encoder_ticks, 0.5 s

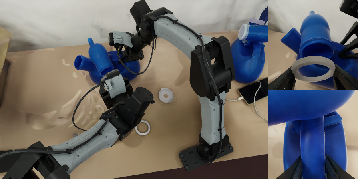R joints 9 122 101 -55 -38 -65, 439 -132 117, 10 64 -77, 98 -17 -2, 33. L joints -65 116 75 5 -66 -39, 340 -57 155, 97 9 -24, 11 -99 8, 56. Camera 3 1 803, 38 -17 -91, -36 -93 3
2153,3431,3200,1424,1618,1308,33,1310,3372,2898,2107,1300,1606,56

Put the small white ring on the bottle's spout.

2153,3433,3199,1426,1621,1303,0,1322,3379,2904,2151,1317,1643,53
